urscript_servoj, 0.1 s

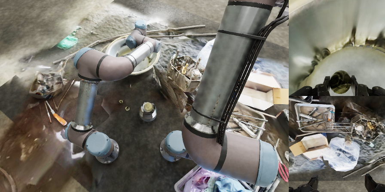R joints -72 -78 -48 -118 83 16, 274 -473 708, 39 -27 -88, 59 81 2, 87. L joints 98 -48 70 -112 -90 -80, 719 -32 64, 0 0 -100, -79 61 0, 42. Camera -183 -49 1037, 48 1 -87, -2 -100 -2
servoj([-1.2628, -1.3576, -0.8307, -2.0560, 1.4464, 0.2873]) # right
rq_move(1) # right
servoj([1.7049, -0.8384, 1.2213, -1.9478, -1.5764, -1.3936]) # left
rq_move(133) # left

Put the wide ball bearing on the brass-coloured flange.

servoj([1.6767, -0.9792, 1.2817, -1.8669, -1.5757, -1.2784]) # left
rq_move(164) # left
